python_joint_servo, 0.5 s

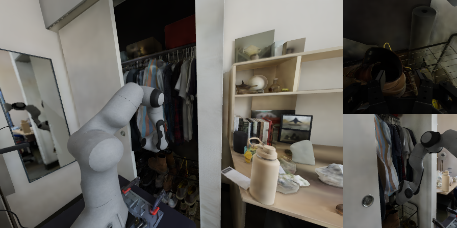R joints -3 45 18 -117 -146 139 109, 622 139 -43, 78 -10 -61, -13 -99 -1, 48. Camera -133 -413 494, 84 52 -17, 52 -85 -7
arm.servo_j([-0.046, 0.794, 0.309, -2.046, -2.548, 2.432, 1.896])
arm.gripper.move(0.048)

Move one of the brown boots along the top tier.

arm.servo_j([-0.054, 1.036, 0.285, -1.746, -2.574, 2.497, 1.832])
